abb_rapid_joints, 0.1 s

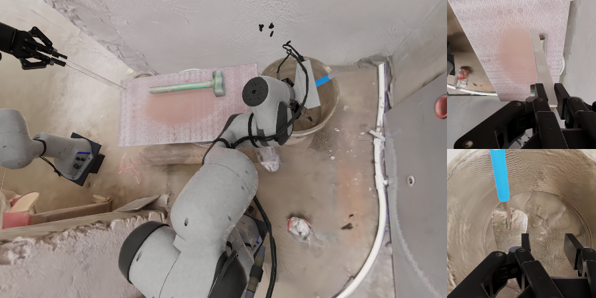R joints -39 -10 40 -144 -25 157 -100, 546 -492 339, 38 -26 -89, -81 -56 -18, 44. L joints -43 -46 14 -139 -16 119 45, 335 226 600, 14 -57 -81, 96 29 -4, 17. Camera 225 -518 1149, 7 25 -97, 39 -90 -20
T_ROB_R: MoveAbsJ [-38.7,-9.6,39.9,-143.5,-24.8,156.9,-100.5], vmax, fine, tool0;
T_ROB_R: g_MoveTo 44.1;
T_ROB_L: MoveAbsJ [-43.4,-46.1,14.5,-138.9,-16.1,118.9,45.1], vmax, fine, tool0;
T_ROB_L: g_MoveTo 17.0;

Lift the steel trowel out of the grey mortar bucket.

T_ROB_R: MoveAbsJ [-44.3,-0.8,43.3,-138.6,-44.2,161.5,-88.2], vmax, fine, tool0;
T_ROB_R: g_MoveTo 43.4;
T_ROB_L: MoveAbsJ [-40.1,-49.3,17.3,-141.0,-12.2,116.7,48.2], vmax, fine, tool0;
T_ROB_L: g_MoveTo 0.0;
